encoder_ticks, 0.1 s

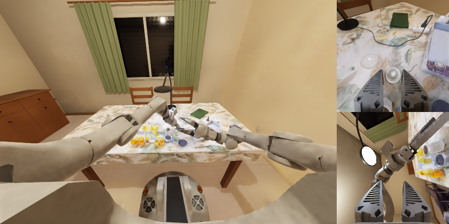R joints -41 -40 -66 -44 110 -68 72, 279 -54 211, 27 93 26, -14 30 -94, 76. L joints 28 2 44 -50 -21 61 -18, 462 -50 36, 42 -35 -84, -64 -76 0, 69. Base. Camera -235 24 594, 87 -1 -49, -2 -100 -2
1582,1589,1295,1549,3296,1275,2871,76,2371,2067,2549,1475,1811,2741,1838,69,0,0,2048

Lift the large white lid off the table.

1582,1589,1295,1549,3296,1275,2871,78,2373,2064,2551,1488,1813,2729,1837,70,0,0,2048
